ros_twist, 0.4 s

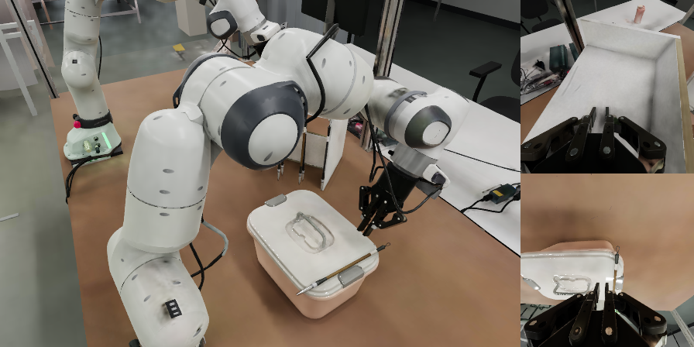R 490 -513 230, -47 -1 -88, 9 -100 -4, 15. L 630 93 333, 42 -30 -86, -56 -83 1, 23. Camera -12 -938 878, 36 70 -62, 89 -46 -1

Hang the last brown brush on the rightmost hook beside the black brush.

right_twist: {linear: {x: -0.008, y: -0.038, z: -0.028}, angular: {x: -0.03, y: 0.12, z: -0.04}}
right_gripper: {position: 0.016}
left_twist: {linear: {x: 0.000, y: 0.000, z: 0.000}, angular: {x: 0.00, y: 0.00, z: 0.00}}
left_gripper: {position: 0.023}
